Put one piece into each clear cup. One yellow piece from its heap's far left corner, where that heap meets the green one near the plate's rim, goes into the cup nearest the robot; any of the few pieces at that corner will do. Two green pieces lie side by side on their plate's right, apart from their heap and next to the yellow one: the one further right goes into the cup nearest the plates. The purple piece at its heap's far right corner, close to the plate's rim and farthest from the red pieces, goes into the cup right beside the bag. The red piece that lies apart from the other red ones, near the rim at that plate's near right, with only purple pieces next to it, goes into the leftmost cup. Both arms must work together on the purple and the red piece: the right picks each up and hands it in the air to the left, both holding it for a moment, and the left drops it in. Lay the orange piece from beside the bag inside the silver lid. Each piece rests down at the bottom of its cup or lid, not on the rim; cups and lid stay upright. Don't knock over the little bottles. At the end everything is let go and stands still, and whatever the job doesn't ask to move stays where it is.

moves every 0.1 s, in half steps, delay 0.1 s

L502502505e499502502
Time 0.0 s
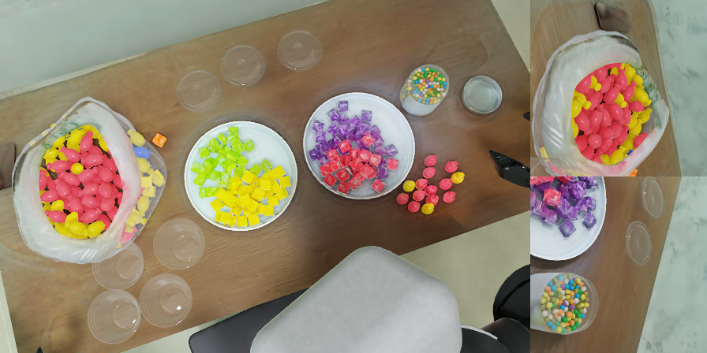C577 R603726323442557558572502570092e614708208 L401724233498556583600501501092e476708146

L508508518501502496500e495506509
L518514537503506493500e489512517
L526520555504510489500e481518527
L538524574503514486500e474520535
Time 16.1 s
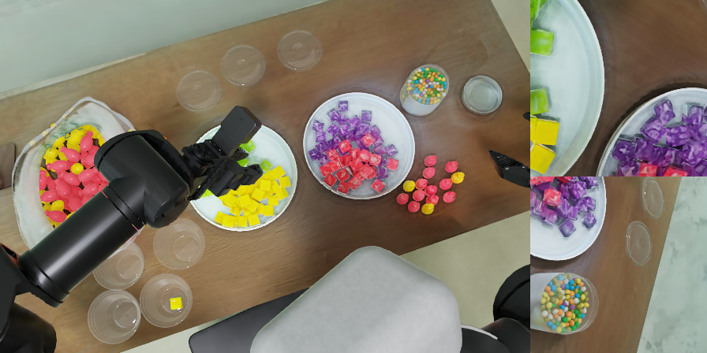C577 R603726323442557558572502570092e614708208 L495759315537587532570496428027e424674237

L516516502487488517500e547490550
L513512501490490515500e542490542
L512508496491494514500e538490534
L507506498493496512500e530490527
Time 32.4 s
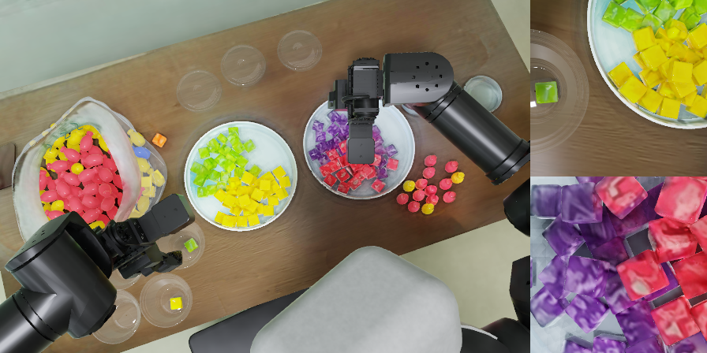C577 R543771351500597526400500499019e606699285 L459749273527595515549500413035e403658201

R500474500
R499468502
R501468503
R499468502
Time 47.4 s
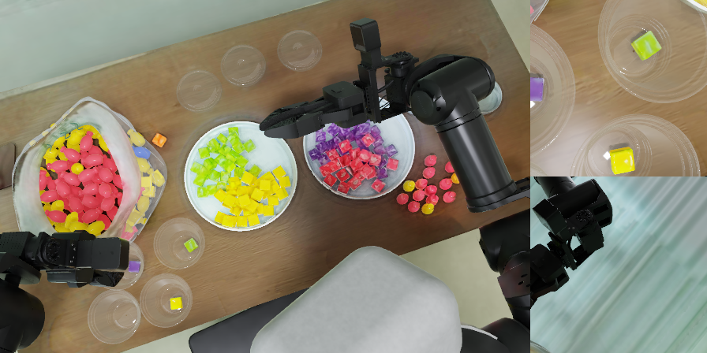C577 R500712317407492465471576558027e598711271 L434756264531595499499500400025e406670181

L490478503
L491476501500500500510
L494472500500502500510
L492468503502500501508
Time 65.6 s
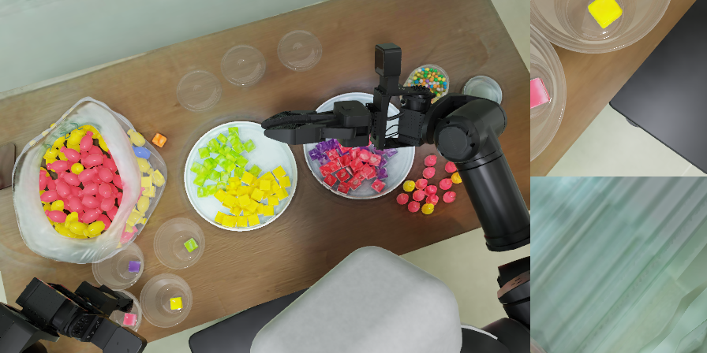C577 R500711317401491490487576563031e606715256 L435762239515598491449500414025e413678164

L497488501
L495476502
L494470504
L494472504
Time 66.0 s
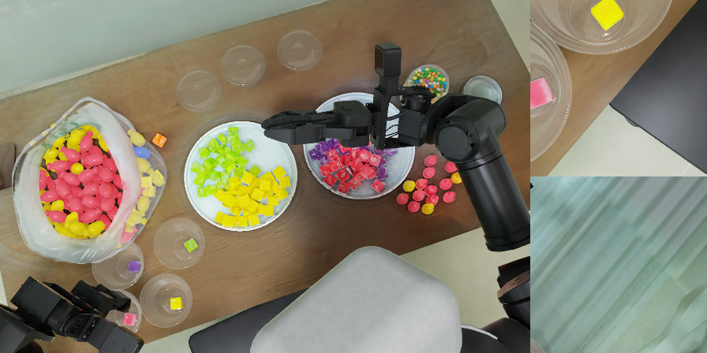C577 R500711317401491490487576563031e606715256 L434760240515598491449500414025e412676164

L494472504
L495470502e486466503
L495470502e483462504
L496482500
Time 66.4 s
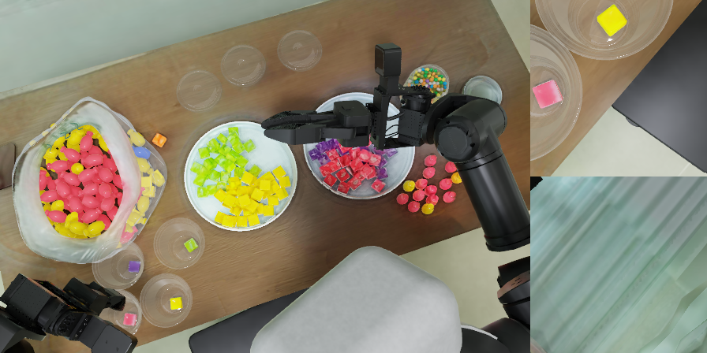C577 R500711317401491490487576563031e606715256 L433754240515598491449500414025e410672165

L497482501500500500519
L501474503501500498519
L497470503500500500514
L497470501499500502505
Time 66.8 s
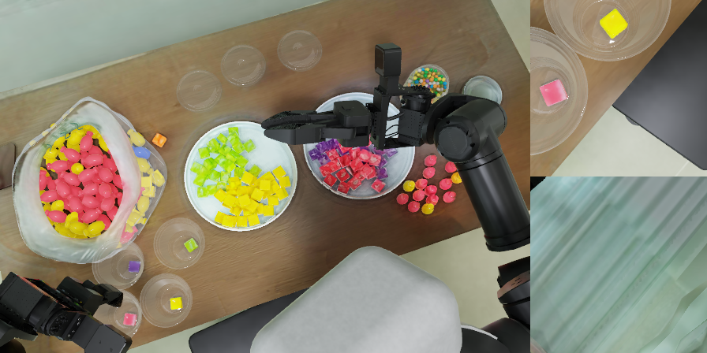C577 R500711317401491490487576563031e606715256 L432749241516598491449500414041e408667165

L497470501e489460502
L499478502e490466503
L498492499
hold
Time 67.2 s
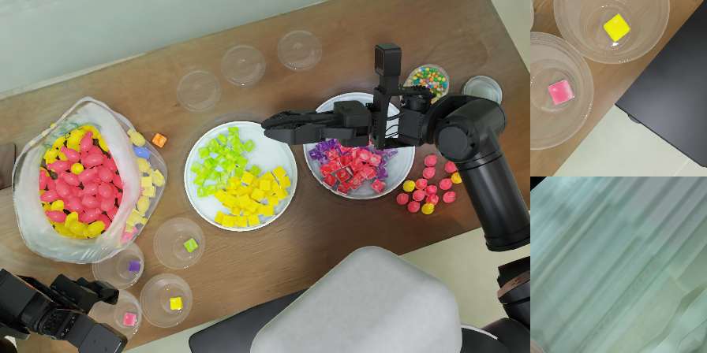C577 R500711317401491490487576563031e606715256 L432744241515598491449500414043e407661166

hold
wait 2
R492512505501502496500e496502500
R468542516506506490500e485504507
R436580527512508479500e468506518
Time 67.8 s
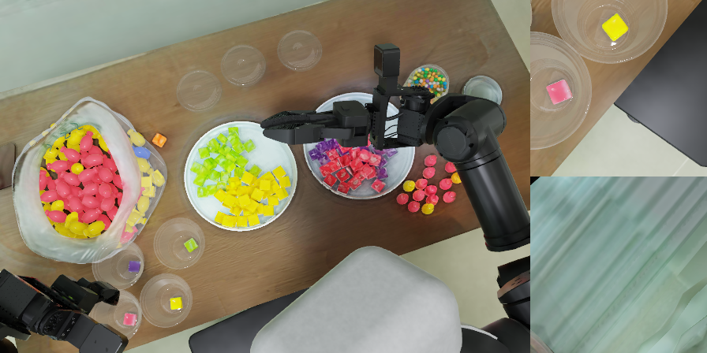C577 R499714319401494491490576564031e605715256 L432744241515598491449500414043e407661166

R409610530518508470500e453506529
R395624528526506465500e442504534
R389630522534502462500e434502537
R389620515541500460500e432498538
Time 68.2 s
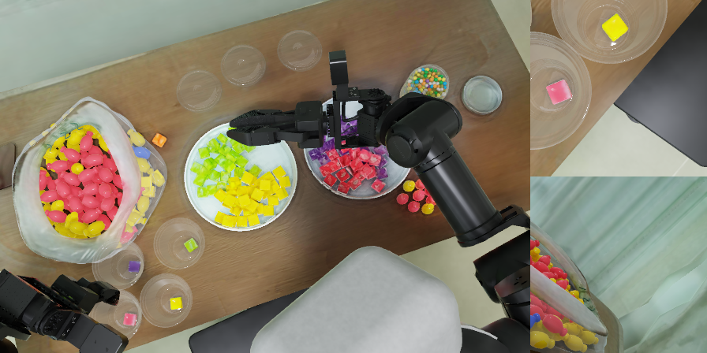C577 R481739326402519500512564576031e596716261 L432744241515598491449500414043e407661166

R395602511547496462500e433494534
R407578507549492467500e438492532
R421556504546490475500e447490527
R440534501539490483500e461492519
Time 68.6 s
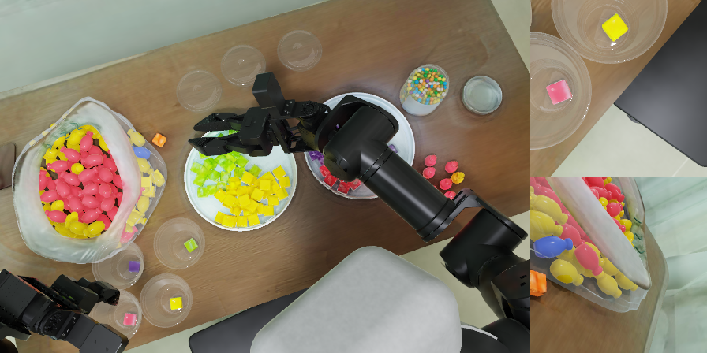C577 R462759330410542509523529593031e584715268 L432744241515598491449500414043e407661166

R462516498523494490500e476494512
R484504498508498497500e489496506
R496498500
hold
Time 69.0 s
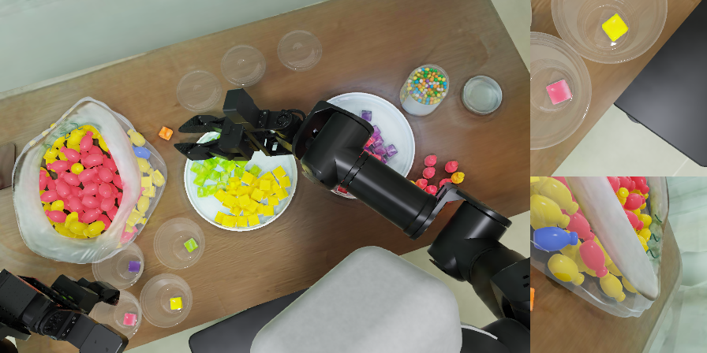C577 R456763330412546512521514597031e579714270 L432744241515598491449500414043e407661166

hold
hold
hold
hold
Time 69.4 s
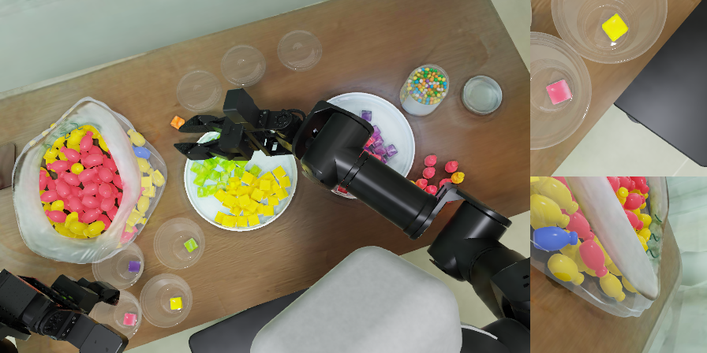C577 R456763330412546512521514597031e579714270 L432744241515598491449500414043e407661166

hold
R497498503e499498504
R494496510499506497500e495496507
R490496520498512495500e491494512
R483492523498516495500e487490517
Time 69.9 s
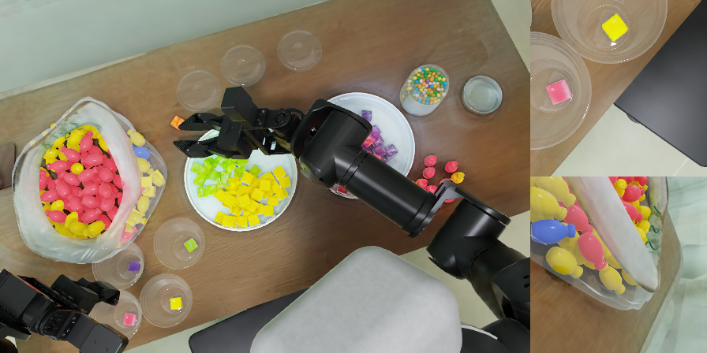C577 R456763332414548515525515596031e578713271 L432744241515598491449500414043e407661166

R482492525497520492500e483488521
R484496524494522489500e480486524
R488496519495520485500e477482526
R492498514496520481500e477480527
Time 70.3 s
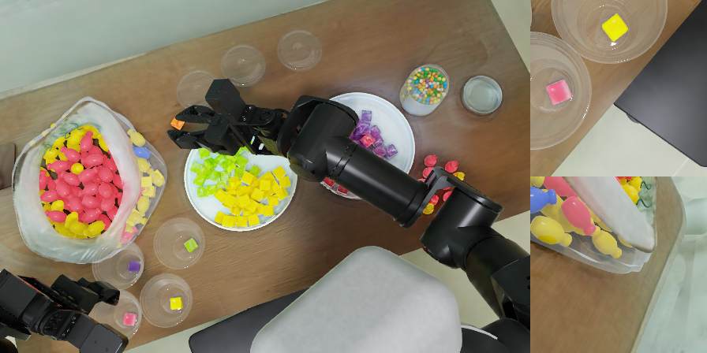C577 R453763337421555527541516590031e575711275 L432744241515598491449500414043e407661166

R499500508500518478500e479480528
R504498501500514477500e479478528
R510498495500512477500e479478526
R515496495502510477500e481480523
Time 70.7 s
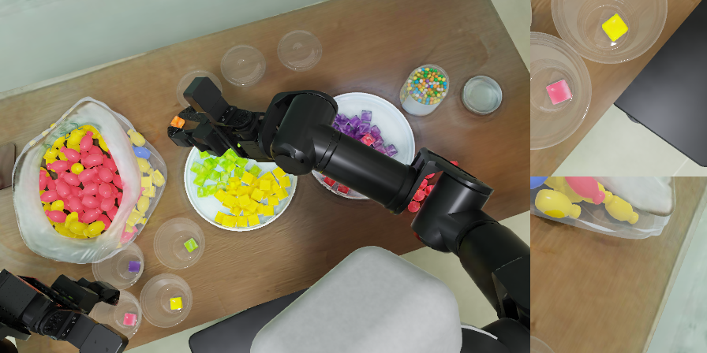C577 R455764339436568536555509583031e571707281 L432744241515598491449500414043e407661166

R517496494504506478500e482482519
R515494495505502481500e485484516
R510492495505502487500e489488513
R506494496503500493500e493492508
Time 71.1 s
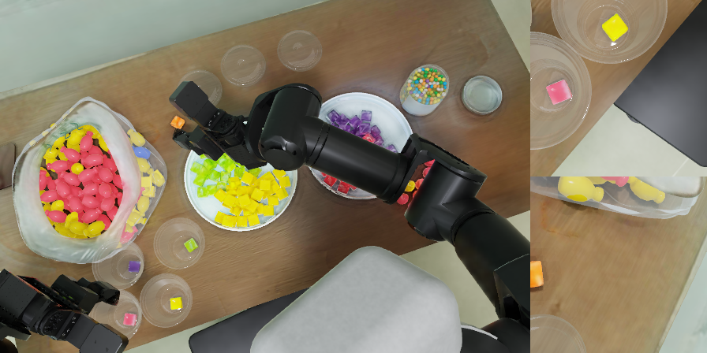C577 R459764338449576540560498580031e568703284 L432744241515598491449500414043e407661166

R501498496e497496503
hold
hold
hold
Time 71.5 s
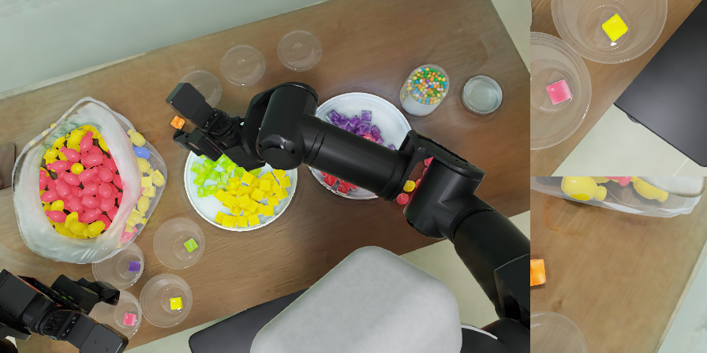C577 R459763338450576541560496580031e567702285 L432744241515598491449500414043e407661166

hold
R494510504
R490520509
R489526511
R489526511
R493520508
